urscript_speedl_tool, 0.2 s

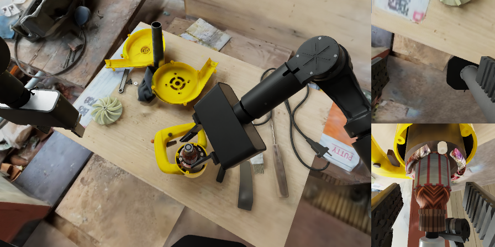R -9 463 133, -65 71 -27, 38 -1 -93, 56. L -313 470 192, 1 100 -3, 99 -1 -13, 80. Camera 580, -5 92 39, 100 5 0

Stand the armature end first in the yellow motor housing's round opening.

speedl(in_tool([-0.008, 0.004, -0.120, -0.03, 0.00, 0.02]), a=5) # right
rq_move(0) # right
speedl(in_tool([0.000, 0.000, 0.000, 0.00, 0.00, 0.00]), a=5) # left
rq_move(0) # left
